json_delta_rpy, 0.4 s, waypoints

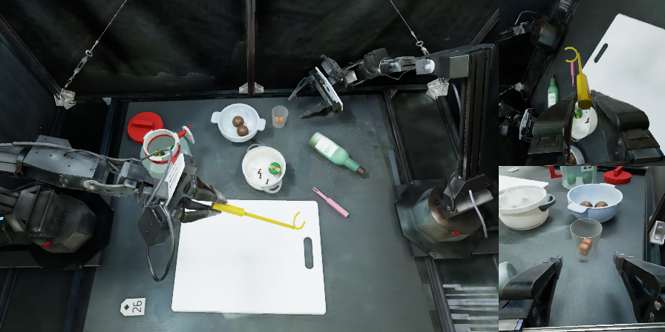R 339 -138 51, -37 89 -28, 92 38 0, 62. L -24 70 239, -11 -84 -53, -52 51 -68, 16. Camera -223 11 811, 44 0 -90, -3 -100 -1

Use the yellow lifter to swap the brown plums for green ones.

{"right": {"position": {"x": -0.1, "y": -0.1, "z": -0.1}, "grip": 1.00}, "left": {"position": {"x": -94.5, "y": -72.7, "z": -87.6}, "rotation": {"roll": -3.0, "pitch": 25.8, "yaw": 8.6}, "grip": 0.00}}
